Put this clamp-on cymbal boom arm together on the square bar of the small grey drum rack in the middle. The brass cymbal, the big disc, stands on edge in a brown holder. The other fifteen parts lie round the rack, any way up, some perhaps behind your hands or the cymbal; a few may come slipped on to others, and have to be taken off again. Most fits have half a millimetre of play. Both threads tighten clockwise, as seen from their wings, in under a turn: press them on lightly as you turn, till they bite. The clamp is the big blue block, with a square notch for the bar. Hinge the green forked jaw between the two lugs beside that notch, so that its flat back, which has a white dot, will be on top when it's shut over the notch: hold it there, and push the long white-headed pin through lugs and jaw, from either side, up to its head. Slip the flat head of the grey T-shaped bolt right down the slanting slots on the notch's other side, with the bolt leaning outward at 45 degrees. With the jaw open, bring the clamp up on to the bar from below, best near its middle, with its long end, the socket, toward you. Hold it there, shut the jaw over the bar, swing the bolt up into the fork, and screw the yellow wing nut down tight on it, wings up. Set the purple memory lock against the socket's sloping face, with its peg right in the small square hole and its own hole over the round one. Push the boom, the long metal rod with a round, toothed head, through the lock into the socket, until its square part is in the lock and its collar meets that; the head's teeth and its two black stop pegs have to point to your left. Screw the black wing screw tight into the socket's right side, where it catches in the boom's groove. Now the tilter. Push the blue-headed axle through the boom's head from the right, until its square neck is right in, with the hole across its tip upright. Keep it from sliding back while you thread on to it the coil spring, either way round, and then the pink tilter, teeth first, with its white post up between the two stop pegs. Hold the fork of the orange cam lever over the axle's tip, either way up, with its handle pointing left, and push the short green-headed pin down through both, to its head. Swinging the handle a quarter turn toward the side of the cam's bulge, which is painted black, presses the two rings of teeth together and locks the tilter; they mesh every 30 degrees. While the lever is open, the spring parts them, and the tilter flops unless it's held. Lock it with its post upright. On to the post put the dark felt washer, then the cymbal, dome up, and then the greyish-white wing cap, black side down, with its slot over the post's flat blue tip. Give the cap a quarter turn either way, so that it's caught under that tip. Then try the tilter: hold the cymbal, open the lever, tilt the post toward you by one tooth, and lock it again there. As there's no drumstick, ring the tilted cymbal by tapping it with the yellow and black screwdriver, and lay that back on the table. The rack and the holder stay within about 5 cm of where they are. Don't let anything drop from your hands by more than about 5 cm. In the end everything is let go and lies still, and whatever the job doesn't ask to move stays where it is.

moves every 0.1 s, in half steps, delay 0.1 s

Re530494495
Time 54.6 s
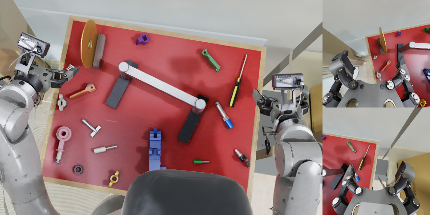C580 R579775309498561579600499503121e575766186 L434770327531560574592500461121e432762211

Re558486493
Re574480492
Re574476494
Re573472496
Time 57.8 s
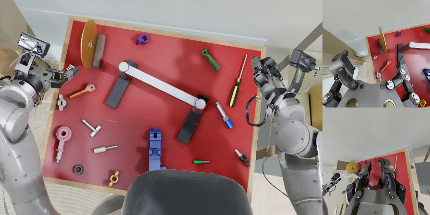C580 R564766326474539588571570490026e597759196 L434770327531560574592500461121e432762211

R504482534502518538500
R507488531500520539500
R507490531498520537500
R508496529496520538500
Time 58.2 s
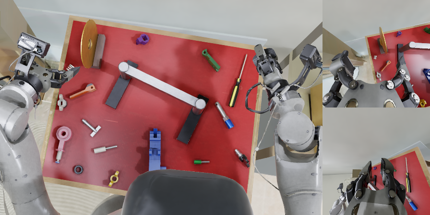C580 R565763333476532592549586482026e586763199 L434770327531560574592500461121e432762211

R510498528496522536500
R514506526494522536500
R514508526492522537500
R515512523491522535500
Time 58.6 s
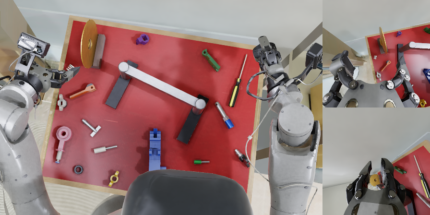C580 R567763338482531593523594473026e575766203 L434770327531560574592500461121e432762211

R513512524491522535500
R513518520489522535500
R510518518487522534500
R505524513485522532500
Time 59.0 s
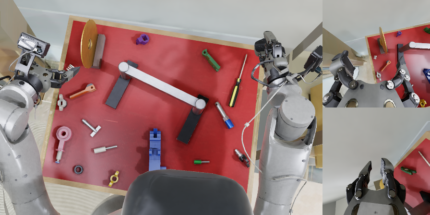C580 R570766342489535593496593464026e564766208 L434770327531560574592500461121e432762211

R501524512485522532500
R495532505481520533500
R490538502479518533500
R488540501478518531500
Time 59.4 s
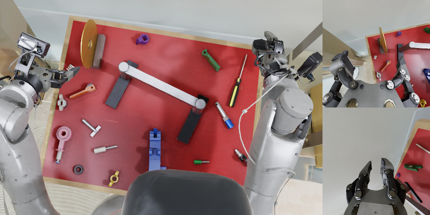C580 R571773344494546589470584455026e553764214 L434770327531560574592500461121e432762211

R485540499478518531500
R481540496476518530500e461480527
R478540495476516530500e515500513
R475538489476512528500
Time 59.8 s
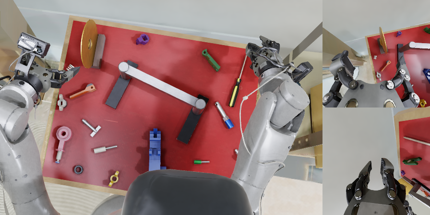C580 R568781343494559581447567448026e545760219 L434770327531560574592500461121e432762211

R477544481470510523500
R470544474466508522500
R459536472468506523500
R454530469470504523500
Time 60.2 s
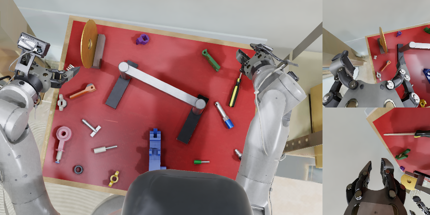C580 R562789339487573567432543441026e551761221 L434770327531560574592500461121e432762211

R448530469468504523500
R469518482480504513500
R470512486485502514500
R469518478481504517500e500496508
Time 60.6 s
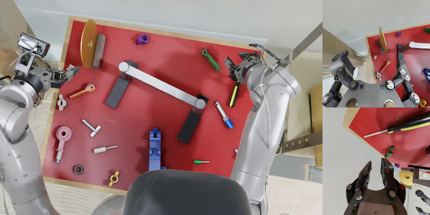C580 R554794333479582554427523436026e548759224 L434770327531560574592500461121e432762211

R467520481481504515500e506498507
R483514487489502507500
R488512494493500506500
R487516495491500506500
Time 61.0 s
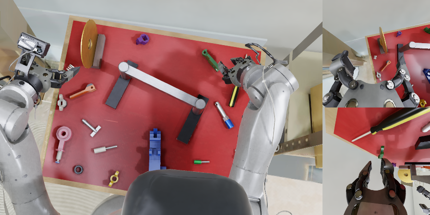C580 R549797330473585545424510436026e549759225 L434770327531560574592500461121e432762211

R485516495491502506500e531506501
R485512497495502505500e542510497
R499516494494500499500
R496518493494500501500
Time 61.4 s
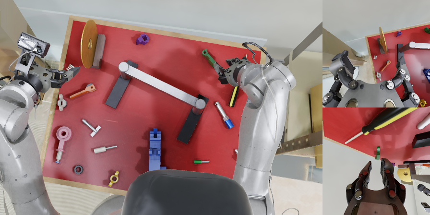C580 R546799330470586542423504436026e553759226 L434770327531560574592500461121e432762211

R489512496495500503500e527502500
R489510498495502505500e537504500
R502508498
R504504499
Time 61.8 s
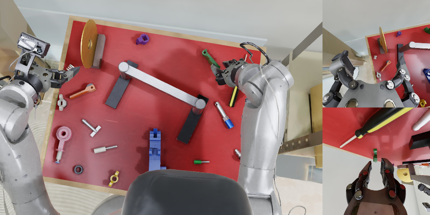C580 R545801329468586539423500436026e557760226 L434770327531560574592500461121e432762211

hold
hold
hold
L505508478487494495460
L513518456471488490460
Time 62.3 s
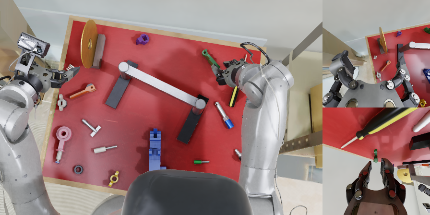C580 R545802329468587539423500436026e558760226 L434771326531562573593498462115e432762211

L519518449466486487460
L522516450467488489460e469496489
L520512452469488489460e452492488
L513520448467488491461
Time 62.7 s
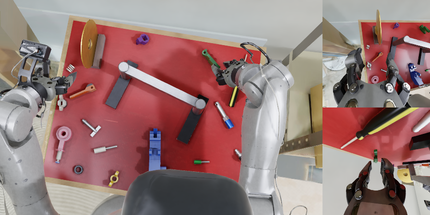C580 R545802329468587539423500436026e558760226 L437775316530575559595482475056e430761211

L509516467468484487477
L500514482471484488490e391462508
L494514491471482490500e404460519
L492514494471482488500
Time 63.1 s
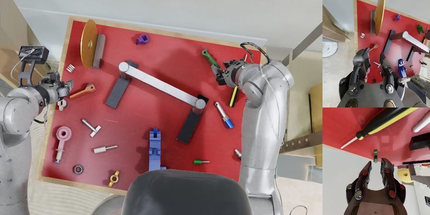C580 R545802329468587539423500437026e558760226 L439777311532583546594468493025e413756211

L495510495471482488500
L497508495471480488500e434454533
L504508489468486495500e425440541
L505510485465490500500
